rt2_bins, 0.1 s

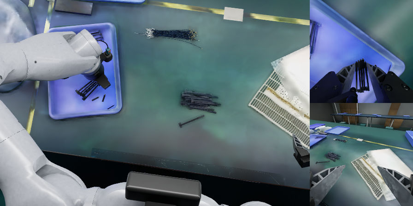R 254 -402 184, 78 29 -55, 35 -94 1, 81. L 368 250 44, 1 -1 -100, -67 -74 0, 29. Camera 91 16 1081, 21 3 -98, 13 -99 0

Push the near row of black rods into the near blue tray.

0 128 128 128 128 128 128 6 129 130 123 128 128 128 173
